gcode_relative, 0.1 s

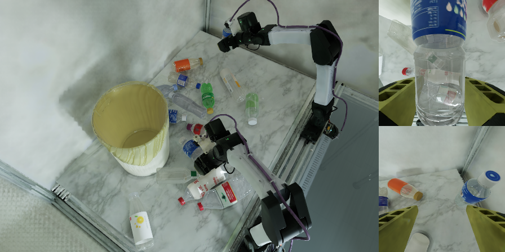R 542 -406 155, 77 -19 -61, -22 -98 4, 85. L 290 176 122, 32 6 -94, -27 -95 -16, 60. Camera 128 518 1029, 29 -42 -86, -83 -56 -1

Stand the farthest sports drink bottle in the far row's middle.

T1 G91 G1 X1.6 Y30.0 Z-6.2 A-0.3 B2.8 C2.5 S77.9
T2 G91 G1 X0.0 Y0.0 Z0.0 A0.0 B0.0 C0.0 S53.5
